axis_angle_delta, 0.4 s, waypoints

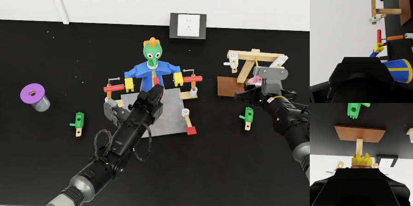R 561 -328 154, 79 -5 -61, 4 100 -4, 49. L 495 -30 241, 85 -52 -1, -1 0 -100, 13. Camera 135 -4 824, 49 -2 -87, -3 -100 1

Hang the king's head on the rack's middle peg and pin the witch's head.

right position: 1.1 -0.5 -0.5; rotation: 0.63 0.70 -0.33 1.8; gripper: 0.7
left rotation: 0.85 -0.53 -0.01 0.1; gripper: 0.0
